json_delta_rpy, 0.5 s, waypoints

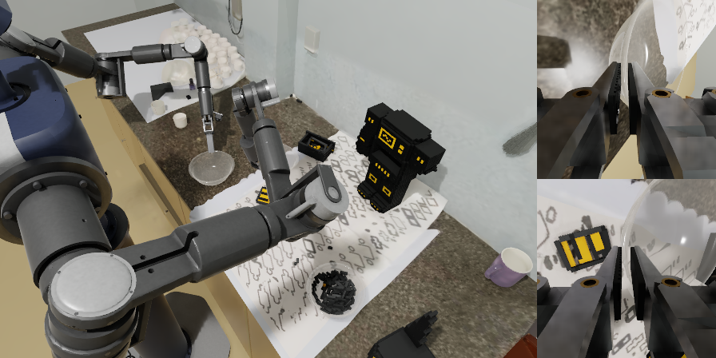R 521 -3 115, 30 11 -95, 85 42 31, 7. L 441 223 63, -31 -65 -69, -30 -63 72, 6. Camera 83 -656 933, 38 55 -74, 83 -56 0

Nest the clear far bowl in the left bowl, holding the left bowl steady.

{"right": {"position": {"x": -54.4, "y": 43.1, "z": 19.4}, "rotation": {"roll": 1.5, "pitch": 2.0, "yaw": 31.1}, "grip": 0.04}, "left": {"grip": 0.03}}
